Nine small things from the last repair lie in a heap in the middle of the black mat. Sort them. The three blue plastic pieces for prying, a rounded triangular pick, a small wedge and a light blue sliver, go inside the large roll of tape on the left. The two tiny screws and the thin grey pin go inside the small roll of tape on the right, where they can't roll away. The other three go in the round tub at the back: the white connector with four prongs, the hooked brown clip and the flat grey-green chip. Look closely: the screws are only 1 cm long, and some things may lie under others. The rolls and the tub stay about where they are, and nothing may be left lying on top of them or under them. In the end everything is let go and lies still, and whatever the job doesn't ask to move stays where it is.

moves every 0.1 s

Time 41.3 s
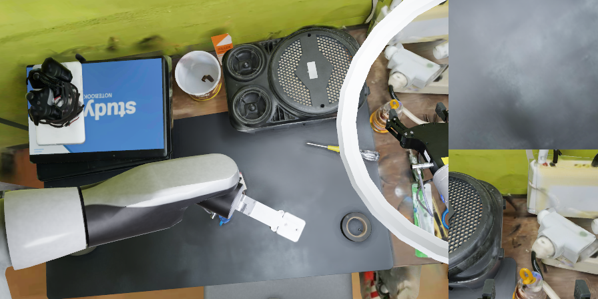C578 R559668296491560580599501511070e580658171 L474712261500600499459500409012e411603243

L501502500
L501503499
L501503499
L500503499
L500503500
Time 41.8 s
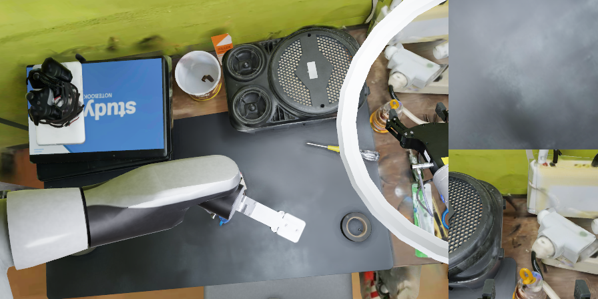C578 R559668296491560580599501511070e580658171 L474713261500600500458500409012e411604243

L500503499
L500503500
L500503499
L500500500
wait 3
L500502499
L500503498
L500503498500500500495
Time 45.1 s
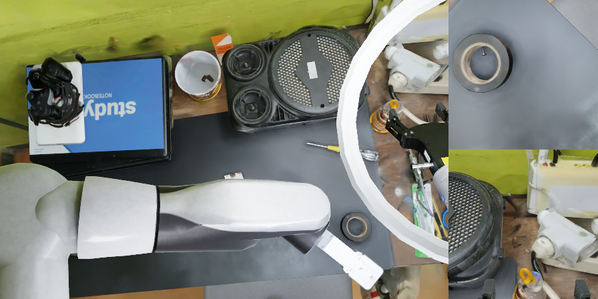C578 R559668296491560580599501511070e580658171 L512702253508600503437508422003e435603250

L563498484502512496500e547516497
L561500483502511497500e546518493
L560502482502510496500
L542512486502508497500
L525522492501505499500
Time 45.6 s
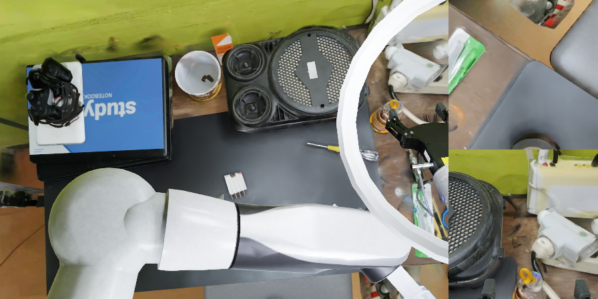C578 R559668296491560580599501511070e580658171 L538704247514599505425514435003e455610247

L509523496
L504518498e501521492
L501510500500500500514e497516495
L500504497498499499507
hold
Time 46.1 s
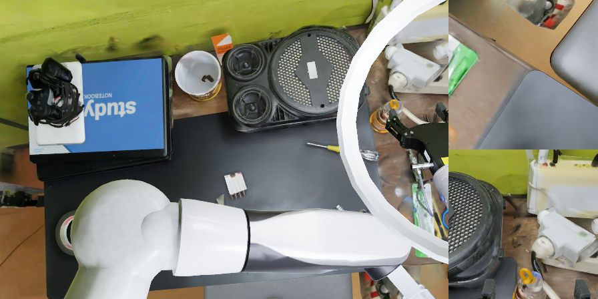C578 R559668296491560580599501511070e580658171 L540710247514599505425514436011e458616245

hold
hold
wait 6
L500491499
L500481499
L486474510501503501500
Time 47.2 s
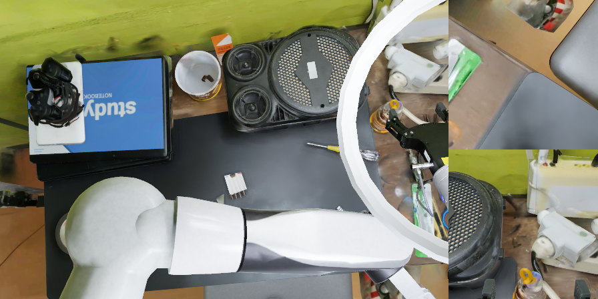C578 R559668296491560580599501511070e580658171 L539705246515599504424514436010e455614246

L471473519501505502500
L454487531501507504540e462484511
L445500535501509504540e457488507
L440507536501509504530
L439506537501510505511
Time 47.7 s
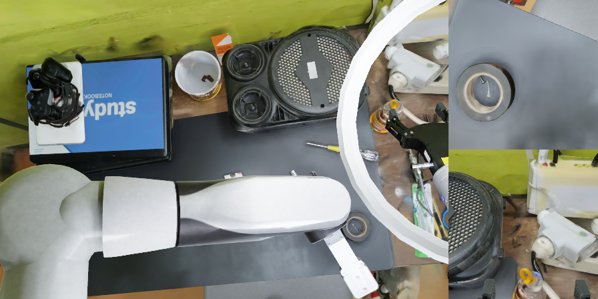C578 R559668296491560580599501511070e580658171 L518702258510599503415510448047e439606250

L439506537501509505500
L439506537501509505500
L439506537500509504500
L439506538500509504500
L446506534500507504500
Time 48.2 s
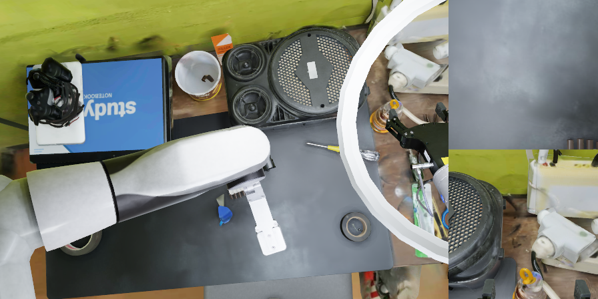C578 R559668296491560580599501511070e580658171 L488705274504600500406504466049e422600248

L454505528500506504500
L469503520501505503500
L478501515501502502500
L490500507
L495500505
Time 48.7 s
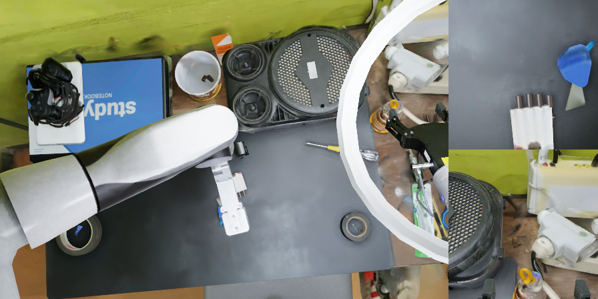C578 R559668296491560580599501511070e580658171 L473707282500600500404500473049e417598247

L498500503
L498500502
L499500502
L499500502
L499500502
L499500502
L499500502
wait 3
L501500494
L502500488
L505501475500498500500
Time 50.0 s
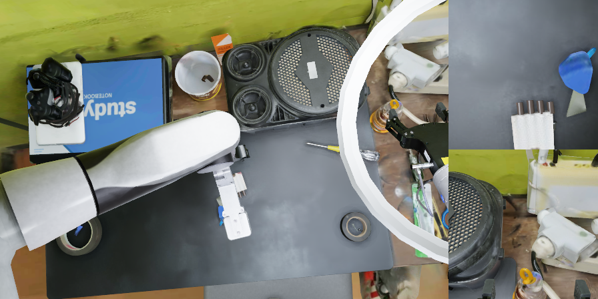C578 R559668296491560580599501511070e580658171 L474707279500600501404500472049e417598247

L507502467500496500500
L506510471
L502518481
L500516491
L501511495
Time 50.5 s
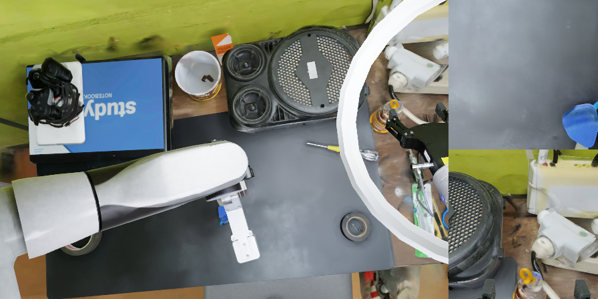C578 R559668296491560580599501511070e580658171 L476712270500600501405500470049e416600246

L501506499499499500494
L500503498499499500494
L500501499500500500488
L500500498500500500488
L500500498500500500488
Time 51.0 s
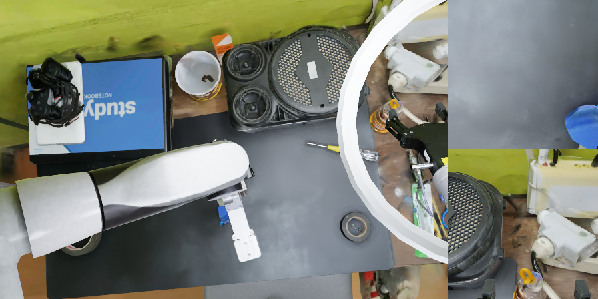C578 R559668296491560580599501511070e580658171 L476713270500600501405500469037e417601246

L500500498499500500488
L500500499499500500488
L500500499500500500488
L500500499500500500494
L500500498500500500494
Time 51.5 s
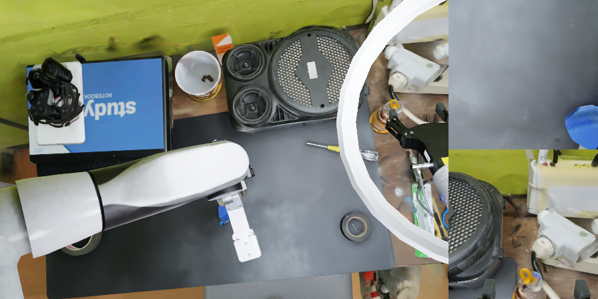C578 R559668296491560580599501511070e580658171 L476713270500600501405500469033e417601246

L500492498499500500494
L500484498499500500504
L501481501
L501482500
L500489500
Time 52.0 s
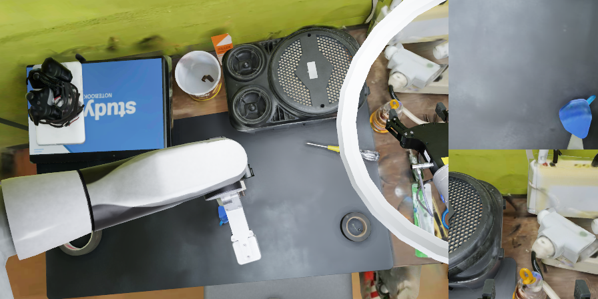C578 R559668296491560580599501511070e580658171 L476706270499600500405499469033e415598246

L500496500
hold
hold
L498492500
L496485502
L487473514502500498500
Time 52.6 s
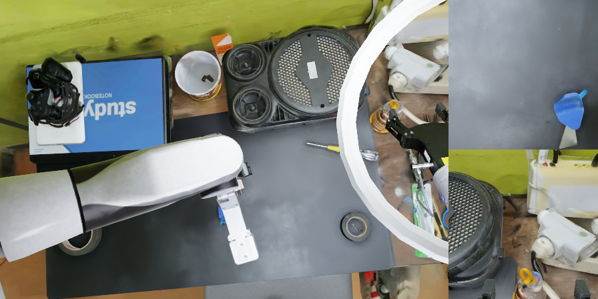C578 R559668296491560580599501511070e580658171 L475702271500600500405500469033e412595245

L478466521503500498500
L473466537505499498500
L474469546506499497500
L478478556506498497500
L484485561506498498500
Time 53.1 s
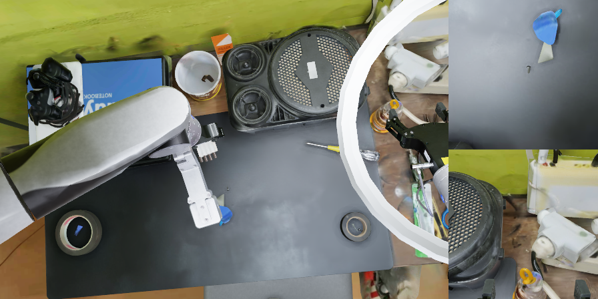C578 R559668296491560580599501511070e580658171 L462688291504600508405506469033e406588242

L492494564506499498500
L497498564505499498500
L497503561505499498500
L498504561505500498500
L499515546504500499500
